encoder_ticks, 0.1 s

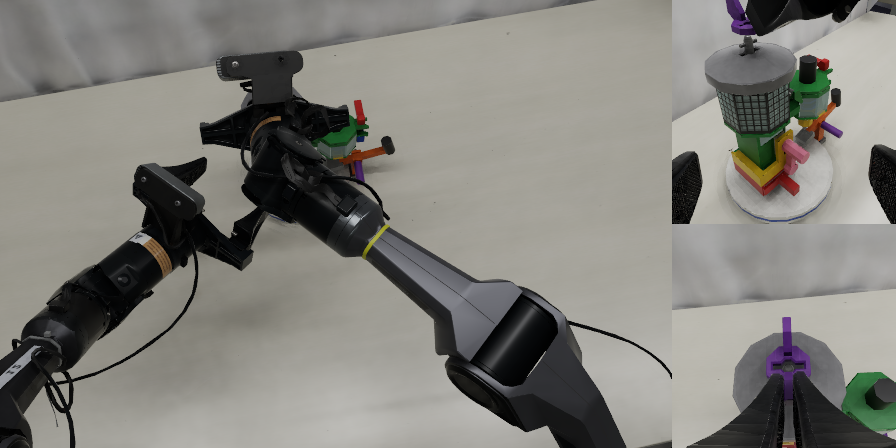R joints 40 129 -124 -38 56 55, 500 18 237, 77 1 -64, 1 -100 -1, 4. L joints -15 103 -49 48 -37 -31, 422 81 185, 69 -64 -34, -68 -73 -1, 93. Camera -6 9 986, 42 -5 -91, -13 -99 0
2499,3514,637,1613,2683,2674,4,1875,3214,1488,2591,1632,1695,93

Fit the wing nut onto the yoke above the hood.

2504,3521,641,1597,2681,2701,0,1875,3214,1488,2591,1632,1695,93
